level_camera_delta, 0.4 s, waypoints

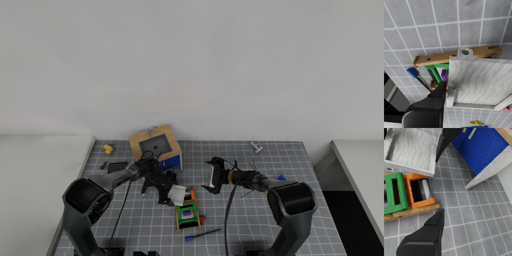R 64 828 405, -70 61 37, 18 -35 92, 98. L -79 864 328, 40 91 -11, 16 5 99, 84. Camera 965, 0 78 63, 100 0 0

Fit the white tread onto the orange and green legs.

R500500500500500500501 L521512509472471491459
